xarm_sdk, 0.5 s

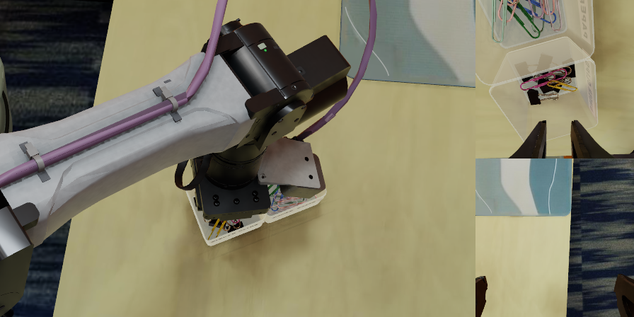R 279 -358 305, 48 -1 -88, 0 -100 1, 90. L 215 17 77, -20 11 -97, -96 -22 17, 18. Camera 60 -12 789, 27 2 -96, 6 -100 0
right.set_servo_cartesian([279.4, -357.9, 304.9, 179.6, -28.9, 0.2])
right.set_gripper_position(850)
left.set_servo_cartesian([214.7, 16.5, 76.5, 170.3, 8.9, -78.4])
left.set_gripper_position(167)

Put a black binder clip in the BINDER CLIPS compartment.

right.set_servo_cartesian([279.4, -357.9, 305.0, 179.6, -29.0, 0.2])
left.set_servo_cartesian([212.6, 9.3, 81.6, 171.1, 2.4, -51.1])
left.set_gripper_position(158)
